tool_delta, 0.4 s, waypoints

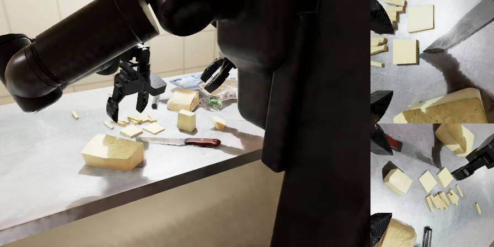R 65 350 931, -64 76 -5, -9 0 100, 90. L -189 423 846, -20 96 19, -69 0 -73, 89. Camera 504, 0 47 88, 100 0 0

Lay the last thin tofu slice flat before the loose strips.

R499500500500500500501 L485523464500498500502
